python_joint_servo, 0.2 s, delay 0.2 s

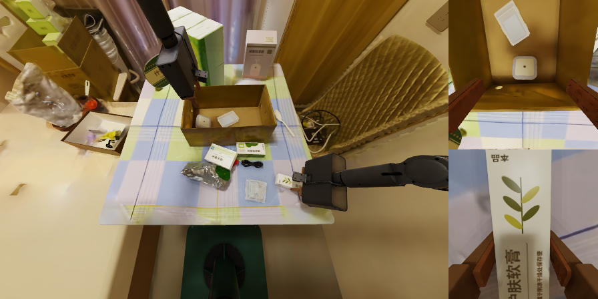R joints 71 74 95 127 -10 -9 -71, 419 -257 31, 9 24 -97, 94 -34 0, 37. L joints -87 101 77 -64 -11 -69 -103, 684 88 188, 1 -20 -98, -100 1 -1, 72. Base. Head 0 66. Camera 347 -1 494, 41 0 -91, 0 -100 0
right.servo_j([1.246, 1.297, 1.667, 2.217, -0.175, -0.152, -1.238])
right.gripper.move(0.037)
left.servo_j([-1.526, 1.763, 1.341, -1.117, -0.185, -1.201, -1.796])
left.gripper.move(0.072)
base.move(0.000, 0.000, 0.000)
head.move(0.000, 1.149)

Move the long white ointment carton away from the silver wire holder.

right.servo_j([1.228, 1.291, 1.669, 2.219, -0.182, -0.174, -1.243])
right.gripper.move(0.033)
base.move(0.000, 0.000, -0.002)
head.move(0.000, 1.147)
